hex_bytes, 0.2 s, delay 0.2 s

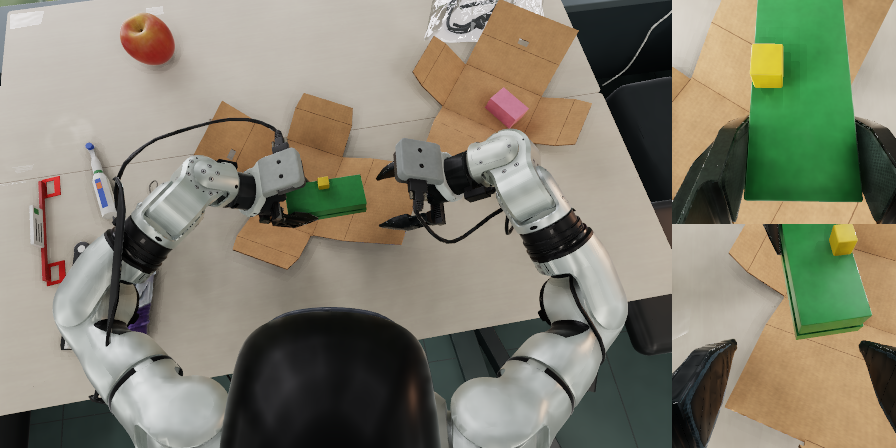R 71 533 211, -74 67 -4, -2 3 100, 70. L -42 566 221, 74 66 13, 19 -2 -98, 52. Camera 671, 0 95 31, 100 0 0

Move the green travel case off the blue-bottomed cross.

7FB7F18068108087FF24882683282878E7FF862826
